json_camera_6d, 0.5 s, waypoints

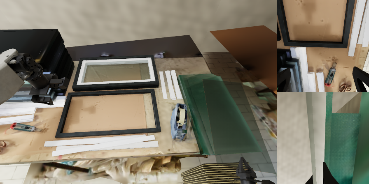R 520 340 682, 14 -84 53, 2 53 85, 3. L -396 14 633, -1 54 84, 6 84 -54, 90. Base. Head 0 54. Camera 807, 1 -59 -81
{"right": {"position": [0.520, 0.340, 0.682], "rotation": [0.990, 0.111, -0.088, 0.015, 0.532, 0.847], "gripper": 0.003}, "left": {"position": [-0.396, 0.014, 0.633], "rotation": [0.998, -0.047, 0.038, 0.060, 0.842, -0.537], "gripper": 0.090}, "base": [0.000, 0.000, 0.000], "head": [0.000, 0.942]}

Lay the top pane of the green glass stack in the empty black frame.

{"right": {"position": [0.529, 0.307, 0.640], "rotation": [0.998, 0.043, -0.051, 0.019, 0.544, 0.839], "gripper": 0.000}, "left": {"position": [-0.396, 0.014, 0.633], "rotation": [0.998, -0.047, 0.038, 0.060, 0.842, -0.536], "gripper": 0.089}, "base": [0.000, 0.000, 0.000], "head": [0.000, 0.942]}
